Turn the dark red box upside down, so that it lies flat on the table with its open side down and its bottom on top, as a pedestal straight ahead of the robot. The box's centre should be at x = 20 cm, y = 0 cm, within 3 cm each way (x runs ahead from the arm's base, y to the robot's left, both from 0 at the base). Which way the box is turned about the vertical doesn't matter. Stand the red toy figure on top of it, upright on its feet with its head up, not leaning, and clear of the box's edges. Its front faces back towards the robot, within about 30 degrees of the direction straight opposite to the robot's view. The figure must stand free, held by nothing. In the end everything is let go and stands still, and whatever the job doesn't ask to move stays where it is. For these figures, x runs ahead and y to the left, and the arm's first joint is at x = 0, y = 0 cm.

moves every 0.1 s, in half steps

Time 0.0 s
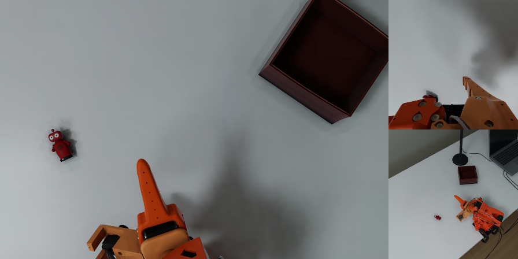C587 R492612232479585548519552417115

R512492505498516504460
R523484509495534507460
R529478512494542508460
R530478511494540508460
R530478514495540507460
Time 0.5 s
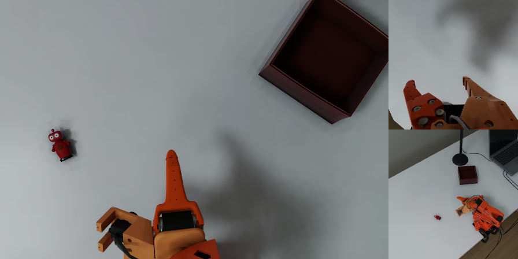C587 R498608235488585551495550414054

R530478514495542510469
R530478514497542508484
R530478514497540508494
R533480514497542508500
R534480515498542510500
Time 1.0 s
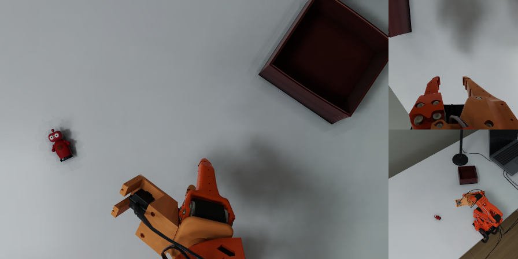C587 R506603238500586551462547420031

R534482515498542510500
R533484514498542510500
R534486515499542511500
R537488515499542511500
R537492515499540511500
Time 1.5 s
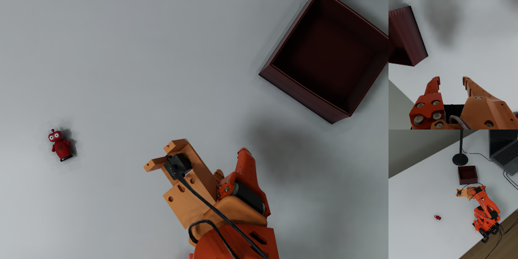C587 R514599242510587549433542439031

R538494517499540511500
R540498519499540511500
R540500519500542513500
R541502517500542513500
R543502519502540511500
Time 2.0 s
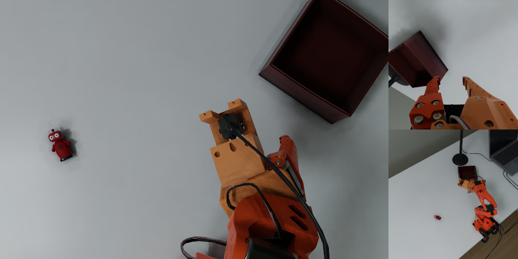C587 R525598247517588545412535466031

R544504520502540511500
R545504519502540511500
R545504519502540511500
R547506520503540513500
R550506521503540513500
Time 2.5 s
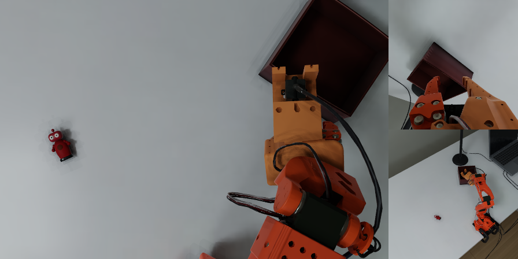C587 R535599252522589541404526495031

R551504522503540513500
R551504522503540513500
R552506521503540513500
R548508519503538513500
R540506516504532510500
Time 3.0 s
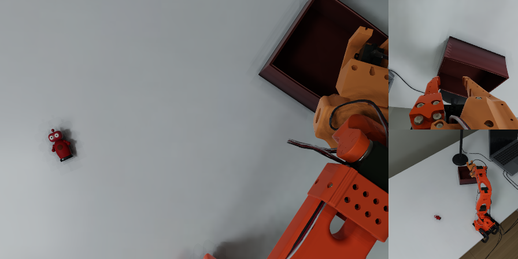C587 R549600259527589537406515531031

R533506511502526509500
R520504504501516507500
R515504503500514506500
R517506504501514507500
R517506504500514506500
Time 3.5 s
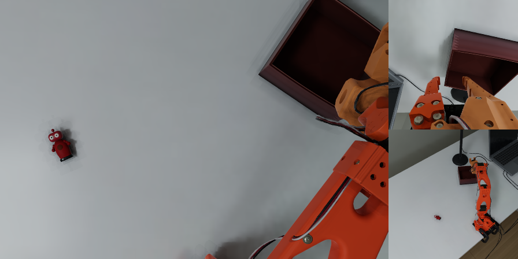C587 R554600261528589536410511542031

R515504503500514506500
R515504503500514506500
R515506503500514506500
R514506501500512506500
R510504499500510506500
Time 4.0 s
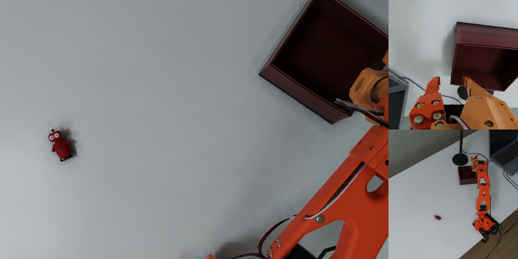C587 R557600263528589535413508549031

R504504499498506504500
R500504497
R500506494
R500506494
R500506494
R500504497
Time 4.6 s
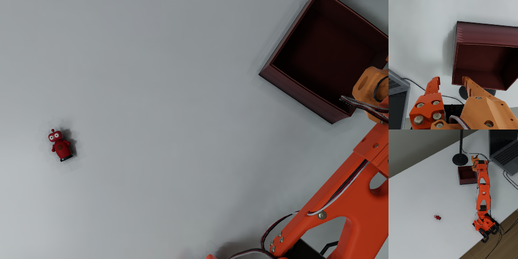C587 R558601263528590534414507551031

hold
hold
hold
hold
R500520497495502504500
R502536496491502508500
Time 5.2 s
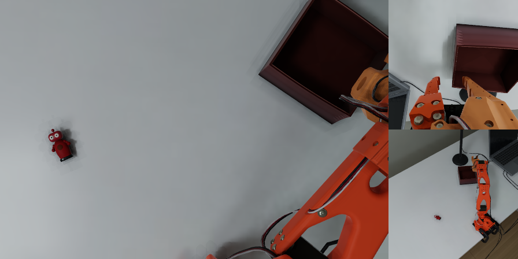C587 R558603263526591532415506552031

R502532496492500507500
R502526499494500505500
R503522500495500504500
R502524499495500504500
R502516499497502503500
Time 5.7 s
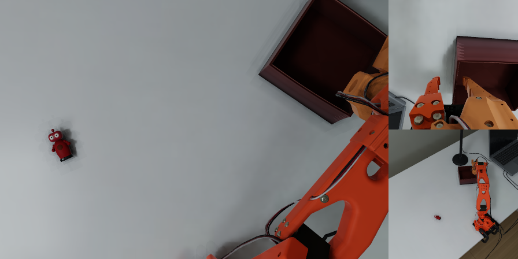C587 R558610262522594526415505552031

R502514499497500503500
R502510499
R502508499
R502512499
R500512500
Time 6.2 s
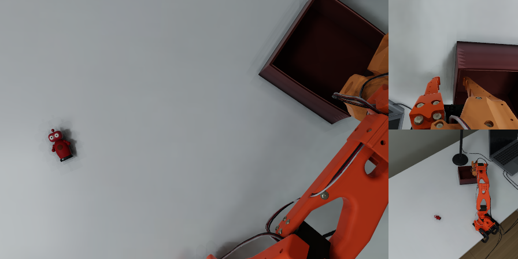C587 R558613261520595524415505552031

R500506500
R501504502
R501502502500500500470
R501502502500500500470
R500500500500500500481
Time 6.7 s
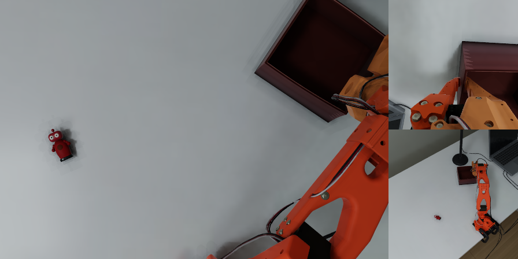C587 R558613261521595525415505553003

hold
hold
hold
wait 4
R497480503502494496498
R491458502503488492498
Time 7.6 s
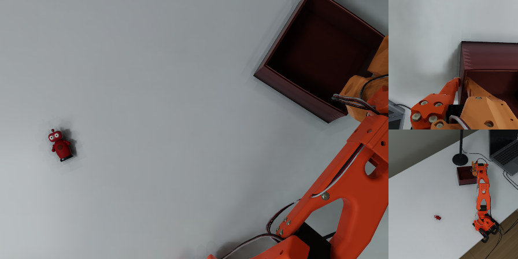C587 R558612261521594525415505552002

R485446505508480485498
R480448504510474481498
R476458505509470479499
R471460506512468477498
R473462505513468475498
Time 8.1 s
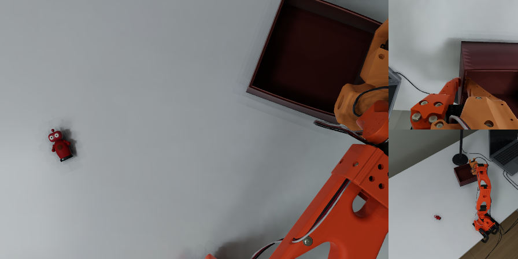C587 R553600261529588538407517533002

R473464505510468475498
R471466506512468474498
R471466506512470474499
R470468505512470474498
R471468506513470473499
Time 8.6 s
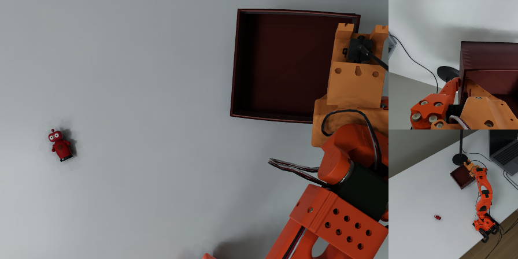C587 R546592262535577554407535510002

R473470505512470471498
R473470505511470472499
R471468506512472471498
R470468505515472471498
R470472505514472470498
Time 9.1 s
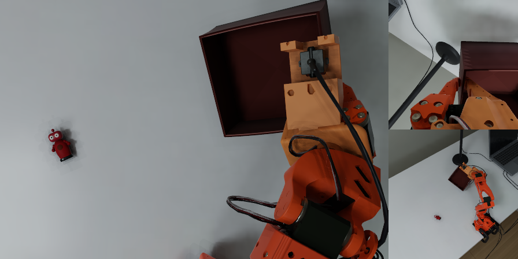C587 R540586263537562569418557493002

R470474505514472470498
R470476505514474470498
R470476505514474470498
R470478505515476468498
R470478505515476468498
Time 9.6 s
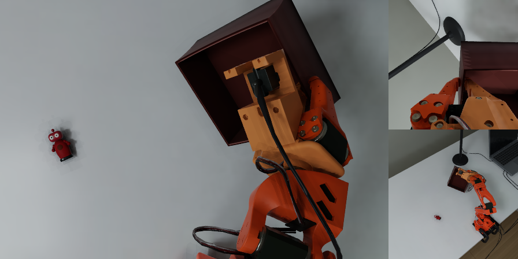C587 R532581263535545582439577483002

R469482503515476468499
R469484503517478467499
R470488502517478467499
R470492502517480467499
R467498502518480469499
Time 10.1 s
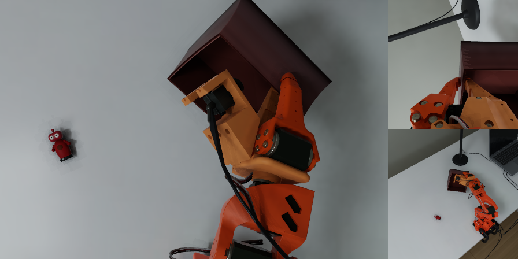C587 R525579264528525592466593485002

R467504502519480467499
R470506502518482469499
R474506501516486476499
R477504501514488480499
R486504502505494488499
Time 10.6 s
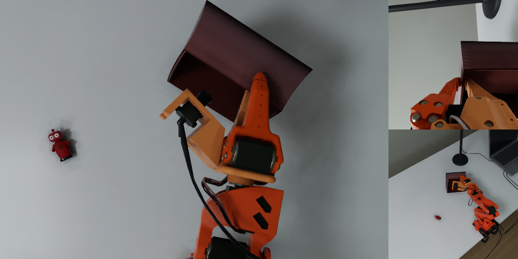C587 R519582264521509597488599494002

R489502502505494490499
R486500502509494487499
R484502500511492485499
R484502500511492485499
R484502500508494488499
